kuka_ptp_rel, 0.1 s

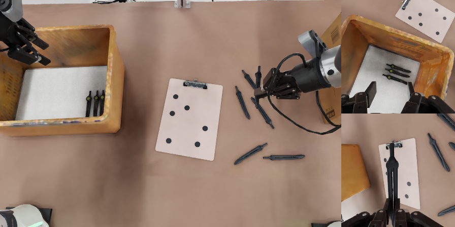R joints 11 -11 12 -144 59 136 -8, 415 -235 242, 2 62 -78, -20 -77 -61, 12. L joints -5 -13 -7 -127 -21 117 65, 478 366 339, 1 -31 -95, -92 -37 11, 55. Camera 134 -24 853, 33 7 -94, 4 -100 -6

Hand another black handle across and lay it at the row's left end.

R: PTP_REL {A1 0.59, A2 2.45, A3 0.34, A4 2.28, A5 6.05, A6 -2.00, A7 -4.74}
R: GRIP(0.0)
L: PTP_REL {A1 -0.18, A2 0.53, A3 0.03, A4 -0.50, A5 -5.80, A6 0.55, A7 -2.70}
L: GRIP(56.1)
